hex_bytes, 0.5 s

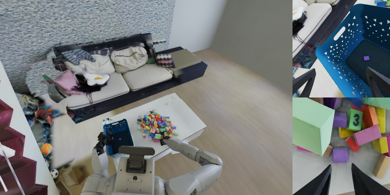R 215 1394 546, -7 96 27, 97 0 25, 37. L -352 1124 505, 7 60 80, 83 41 -38, 89. Camera 1429, 1 75 66, 100 -2 0

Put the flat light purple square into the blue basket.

7F97FB8A9800801801923800800800800800800034
